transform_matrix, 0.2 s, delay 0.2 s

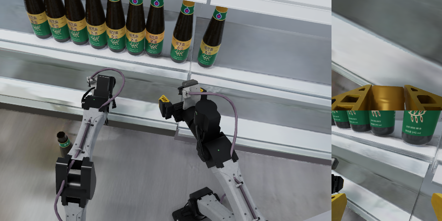R 303 -233 399, 98 -4 -22, -3 -100 2, 93. L 515 -14 187, 65 -4 -76, -7 -100 0, 32. Camera -130 81 1108, 46 -30 -84, -41 -91 10
right matrix: 0.216 -0.032 0.976 0.303 0.014 -0.999 -0.036 -0.233 0.976 0.021 -0.215 0.399; gripper: 0.093
left matrix: 0.759 -0.071 0.647 0.515 -0.056 -0.997 -0.044 -0.014 0.648 -0.003 -0.761 0.187; gripper: 0.032

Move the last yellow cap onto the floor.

right matrix: 0.211 0.073 0.975 0.305 0.046 -0.997 0.065 -0.198 0.976 0.031 -0.214 0.371; gripper: 0.094
left matrix: 0.757 -0.001 0.653 0.513 0.014 -1.000 -0.018 0.049 0.653 0.023 -0.757 0.215; gripper: 0.000
